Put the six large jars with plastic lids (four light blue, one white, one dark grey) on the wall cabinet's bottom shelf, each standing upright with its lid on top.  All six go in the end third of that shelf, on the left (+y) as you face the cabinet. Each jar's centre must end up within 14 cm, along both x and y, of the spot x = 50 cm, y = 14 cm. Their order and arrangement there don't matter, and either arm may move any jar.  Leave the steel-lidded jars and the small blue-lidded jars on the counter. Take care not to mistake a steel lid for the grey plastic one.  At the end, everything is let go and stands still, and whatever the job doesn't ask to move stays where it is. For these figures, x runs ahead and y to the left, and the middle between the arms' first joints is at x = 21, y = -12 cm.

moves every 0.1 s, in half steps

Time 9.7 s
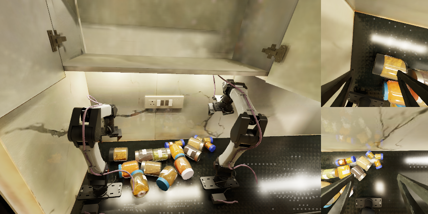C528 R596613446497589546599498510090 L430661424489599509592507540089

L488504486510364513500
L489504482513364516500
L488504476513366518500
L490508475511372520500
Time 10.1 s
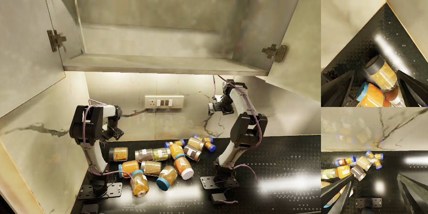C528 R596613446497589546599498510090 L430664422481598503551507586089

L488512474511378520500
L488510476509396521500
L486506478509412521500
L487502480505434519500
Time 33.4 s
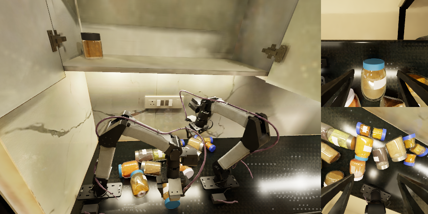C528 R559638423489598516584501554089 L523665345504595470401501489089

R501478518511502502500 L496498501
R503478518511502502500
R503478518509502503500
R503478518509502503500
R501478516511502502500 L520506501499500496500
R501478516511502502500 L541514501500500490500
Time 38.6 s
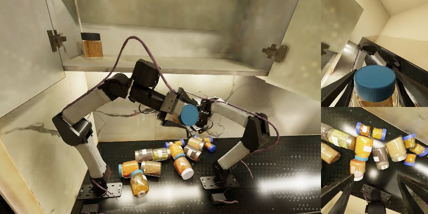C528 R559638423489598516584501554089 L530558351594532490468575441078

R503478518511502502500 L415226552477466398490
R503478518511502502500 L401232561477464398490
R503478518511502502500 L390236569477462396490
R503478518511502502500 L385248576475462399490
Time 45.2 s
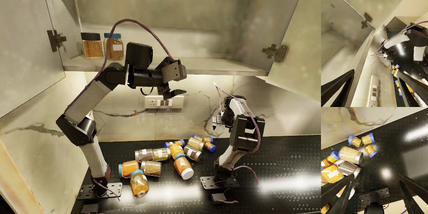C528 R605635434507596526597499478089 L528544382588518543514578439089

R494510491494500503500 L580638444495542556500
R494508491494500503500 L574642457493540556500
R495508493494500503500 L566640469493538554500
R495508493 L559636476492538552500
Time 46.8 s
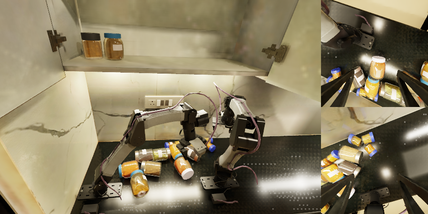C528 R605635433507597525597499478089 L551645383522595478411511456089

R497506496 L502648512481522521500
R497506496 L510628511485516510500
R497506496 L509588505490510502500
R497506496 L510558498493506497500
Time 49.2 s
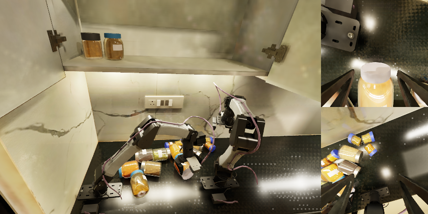C528 R605635433507597524597499478089 L550678384511595470407499464089

R500506498 L501574496
R500506498 L504546497
R498506498 L504524499500502498500
R498506498 L504506501500500500460
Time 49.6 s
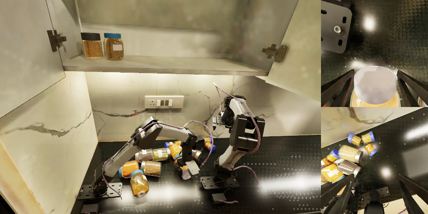C528 R605635433507597524597499478089 L550684384511595470406499465083

R500506498 L500500502502500502460
R500506498 L500502502500500502460
R500506498 L500502502500500502460
R500506498 L500502502500500502460
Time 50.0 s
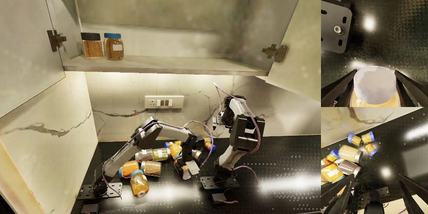C528 R605635433507597524597499478089 L550684384511595470406499465078

R500506498
R498506498
R498506498
R500506498
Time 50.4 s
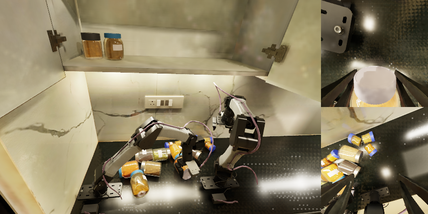C528 R605635433507597524597499478089 L550684384510595470406499465078

R500506498
R500506498
R498506498
R500506498
R500506498
R500506498
R498506498 L498476498
R498506498 L497450494
R500506498 L498426488500498500490
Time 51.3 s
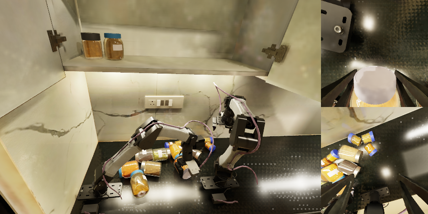C528 R605635433507597524597499478089 L550682384509595470406497465078

R500504498 L503406483
R500504498 L507380481501494492490
R500504498 L508358476500490488490
L509324470500486478490
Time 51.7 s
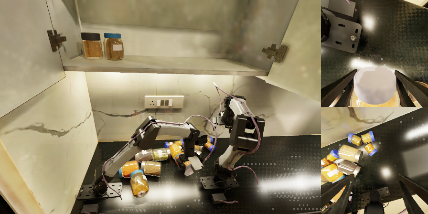C528 R605635433506597524597499478089 L551673383510595470407498463078

R500504498 L511286470503482467490
R498504498 L513260466503480455490
R498504498 L512252462503478447490
L516256461504478439490
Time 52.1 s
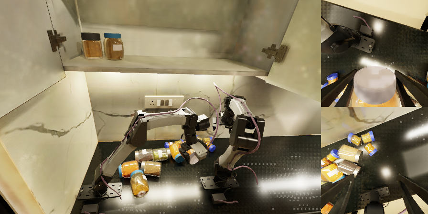C528 R605635432506597524597499478089 L554644381528593476412515455078

L520262462505476434490
L519264465505476430490
L513260467506474428490
L503252469508474424490
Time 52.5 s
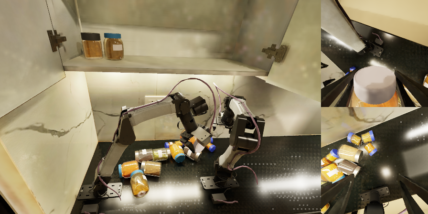C528 R605636432506597523597499478089 L555617375551584483423535447078

L495244468507472420490
L483238468504474414490
L475234470504474410490
L464232476501472409490
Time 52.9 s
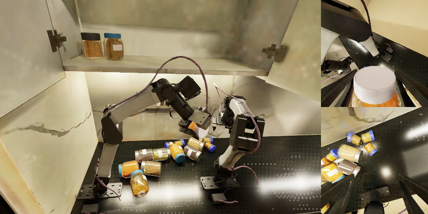C528 R605636432506597523597499478089 L552589370573568491442555440078

L458226477501472405490
L444224481498472401490
L433220485495472397490
L416220492493472396490
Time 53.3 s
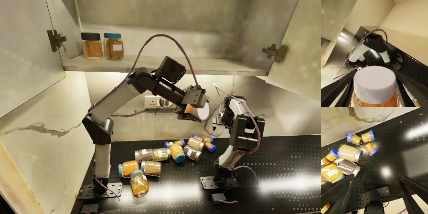C528 R605636432506597523597499478089 L546562366590543500468568434078

L402214496490472392490
L387218504488470390490
L372220511486470389490
L356232524482468389490
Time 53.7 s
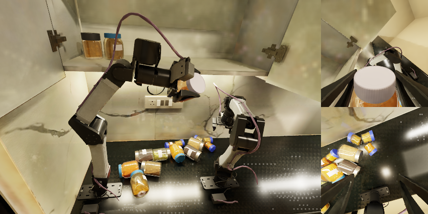C528 R605636432506597523597499478089 L535535365599512510499570429078

L341240534480466388490
L328258552478462390490
L317270568476460392490
L314296587477454396490
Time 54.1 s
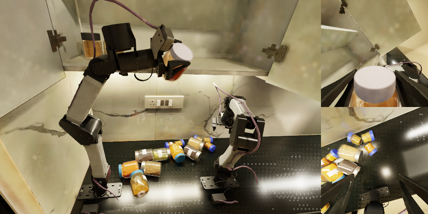C528 R605636432506597523597499478089 L520511372594480528534559427078

L313320595478452400490
L325358606477446410490
L335384606479446418490
L343406605481444422490
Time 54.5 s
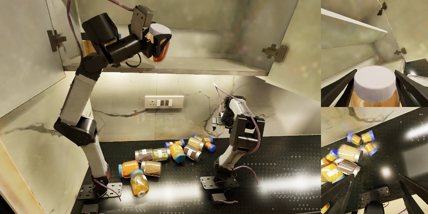C528 R605636432506597523597499478089 L502498391572461558569538439078

L346422600484444426490
L349438592488444429490
L346442584493444430490
L364456575498450438490
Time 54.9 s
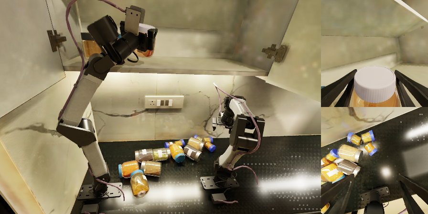C528 R605636432506597523597499478089 L486497413540459582592518464078

L381462564501456443490
L411472551504466453490
L433474539508474460490
L445472521511482466490
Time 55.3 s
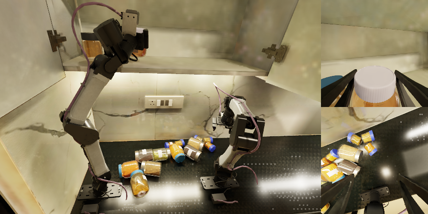C528 R605636432506597523597499478089 L477500427516462591599507485078

L446466505513488467490
L438464478515492465490
L428464459515494465490
L436468458513496467490
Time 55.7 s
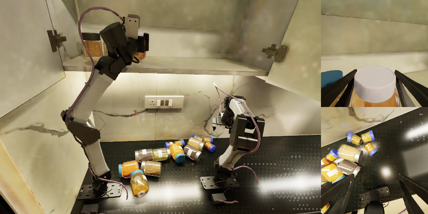C528 R605636432506597523597499478089 L475504431509466594600504492078

L440468457513496469490
L451472463512496474490
L465482473509496480490
L479490485506498487490
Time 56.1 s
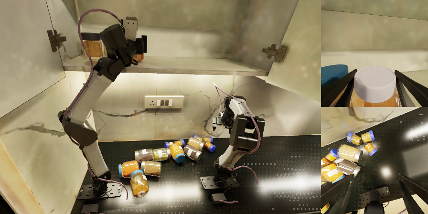C528 R605636432506597523597499478089 L472507431505468595600502496078

L493498493501500494490
L493498493
L493498493
L493498493
L493498493
L493498493
L493498493
L493498493
L493498493
L493498493
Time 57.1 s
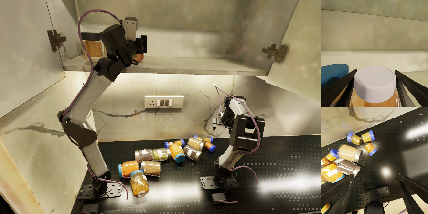C528 R605636432506597523597499478089 L472507431505468595600501496078

L495498495
L495498495
L497498496
L498498498
L498498498
L498498498
L498498498
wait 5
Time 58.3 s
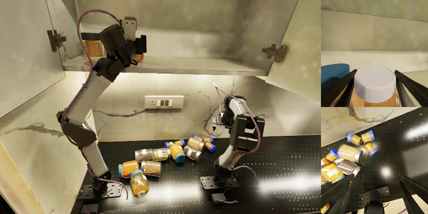C528 R605636432506597523597499478089 L472507431505468595600500495078

L500498498500500500514
L500498500500500502513
L502474488511502502512
L502448475520504501500
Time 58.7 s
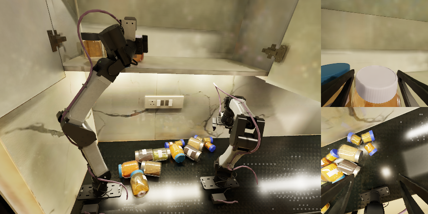C528 R605636432506597523597499478089 L472506430504468595600500495089

L497428460528506499500
L490414449534504496500
L521444428524520496500
L557474412512538496500
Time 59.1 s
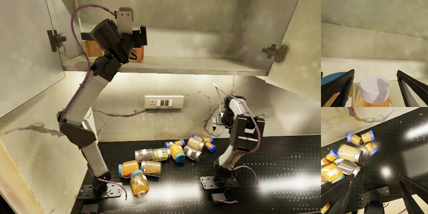C528 R605636432506597523597499478089 L474498421510457590599496487089

L596522403490556500500
L605550408474560502500
L607572410462560504500
L609588413456556505500
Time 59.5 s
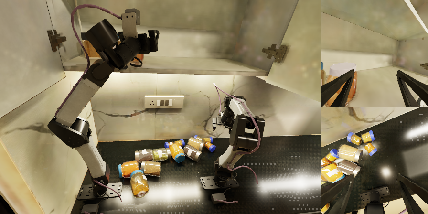C528 R605636432506597523597499478089 L491504403542467584587490452089

L607602412453552508500
L599610411452546506500
L592624416449540508500
L586636421449534510500
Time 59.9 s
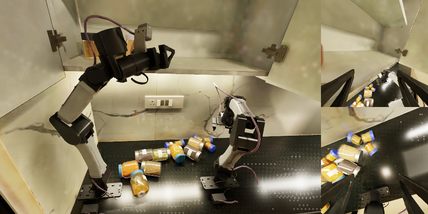C528 R605636432506597523597499478089 L507520386566487574571477433089

L568652444445522511500
L557666462446514515500
L535676490442504516500
L517676505439498514500
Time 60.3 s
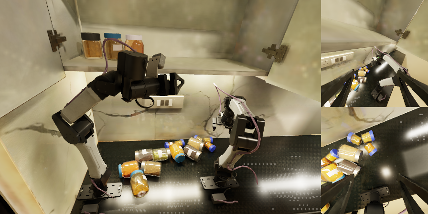C528 R605636432506597523597499478089 L517546380571513569569466436089

L497672521435488513500
L485670531436480515500
L474668537434474515500
L464672538432470517500
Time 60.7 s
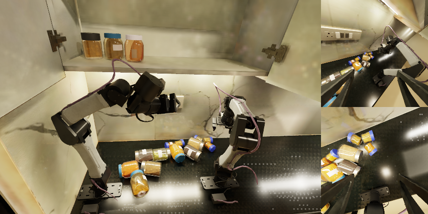C528 R605636432506597523597499478089 L515573386561540569578456456089

L449662545430462516500
L439654546429456514500
L430646546429450514500
L428642542430446516500
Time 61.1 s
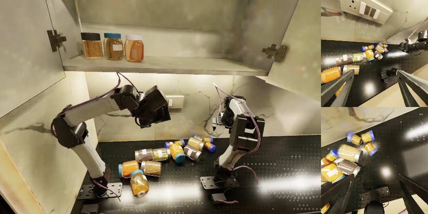C528 R605636432506597523597499478089 L505597396539566564589454494089

L425636537430444516500
L426634532430442518500
L425630522428440518500
L424622517430440516500
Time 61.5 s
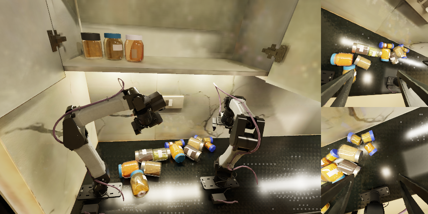C528 R605636432506597523597499478089 L491617404514587548586466538089

L420612507431438513500
L419604501433436513500
L420598493433436513500
L421594489433436513500
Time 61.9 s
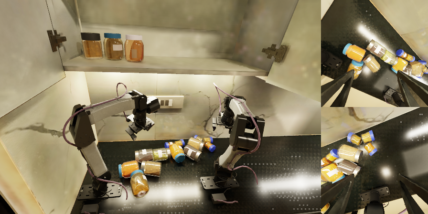C528 R605636432506597523597499478089 L478633407496598521566487574089

L422590482433434513500
L423584478433432513500
L426578471433432513500
L428574467431432511500
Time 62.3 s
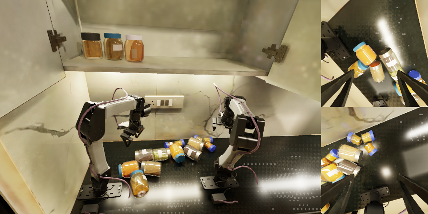C528 R605636432506597523597499478089 L466647407489599489534514593089

L430568459431432511500
L434564454431430511500
L439560447431432511500
L442556443431432509500
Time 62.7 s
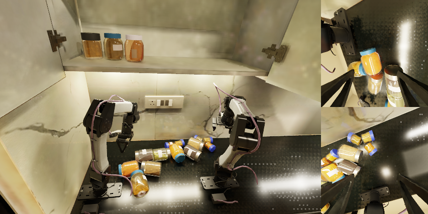C528 R605636432506597523597499478089 L454659404493590458498542591089

L458556444442444507500
L474556452456456503500
L496542452468476501500
L507530454474490500500
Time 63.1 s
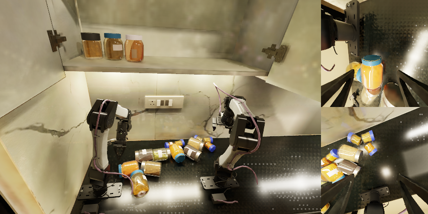C528 R605636432506597523597499478089 L450669397501581441479558579089

L506506465480496499500
L500488476484498499500
L499482482486498498500
L499482482486498498500
L501482482486498498500
L501482482486498498500
L501482482486498498500
L499482482486498500500
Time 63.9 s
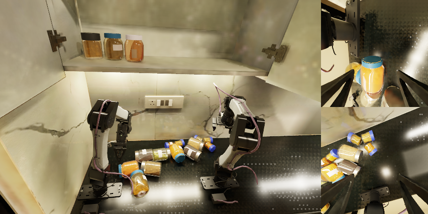C528 R605636432506597523597499478089 L450670396501580440479559578089

L499482482486498500500
L499484482488500500500
L499486484488500500500
L500486486488500500500
L500486486490500500500
L500486486490500500500
L500488486490500500500
L500488486490498500500
L500488486490498500500
L500488486490500500500
L500488486490500500500
L500488486490500500500
L498488486490500500500
L503500483491498495500
L509512482494498491500
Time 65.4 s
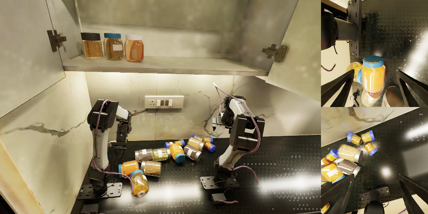C528 R605636432506597523597499478089 L450670395502579439479560577089

L512522474494498491500
L513528467496498490500
L514534463497498494500
L516536459497498496500
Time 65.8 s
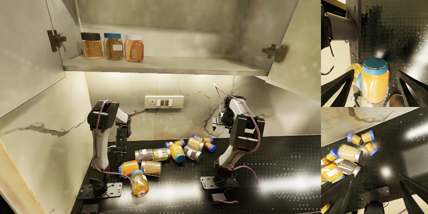C528 R605636432506597523597499478089 L451675390504577437479563575089

L514534463
L513530467500496498500
L510526476
L511522478500496500500
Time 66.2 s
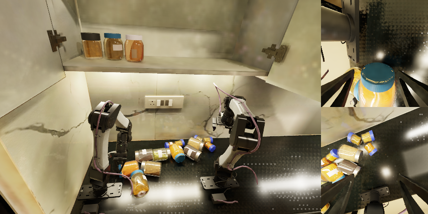C528 R605636432506597523597499478089 L453680385504577436479564574089

L508518476498498500500
L506516475494498501500
L503508481
L502502488496498501500
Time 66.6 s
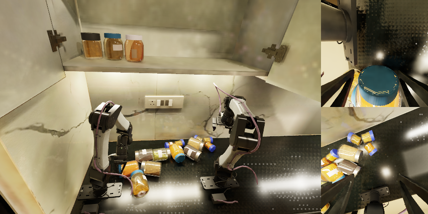C528 R605636432506597523597499478089 L453682383504577436479563575089

L499500494496500501460
L497498496498500502460
L499496492496500501460
L499496492496500501460
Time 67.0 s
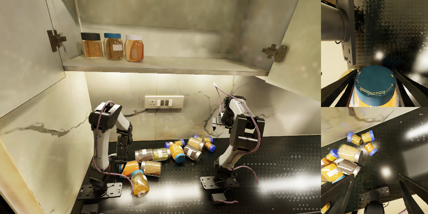C528 R605636432506597523597499478089 L453683384504578437479562576077

L499496492496500501460
L499496492
L499496492
L499496492
L499496492
L499496492
L499496494
L499496494
L499496494
L499496494
L499496494
L494476491492502499490
L490456487488502500490
L488448486486502498490
L490440485486502498490
